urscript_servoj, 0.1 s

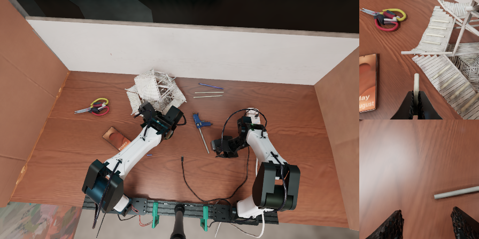R joints -1 103 65 -64 -35 -110, 270 -163 86, -15 57 -81, 97 25 0, 45. L joints -32 99 77 -53 -54 -68, 376 190 193, 54 62 -57, 73 -69 -6, 3. Camera 66 9 914, 40 3 -92, 7 -100 0
servoj([-0.0167, 1.7950, 1.1351, -1.1131, -0.6086, -1.9182]) # right
rq_move(136) # right
servoj([-0.5548, 1.7314, 1.3509, -0.9261, -0.9360, -1.1844]) # left
rq_move(246) # left

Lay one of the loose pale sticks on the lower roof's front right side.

servoj([-0.0167, 1.7950, 1.1341, -1.1131, -0.6086, -1.9182]) # right
rq_move(133) # right
servoj([-0.6403, 1.8300, 1.4816, -1.0199, -0.9657, -1.2887]) # left
rq_move(255) # left
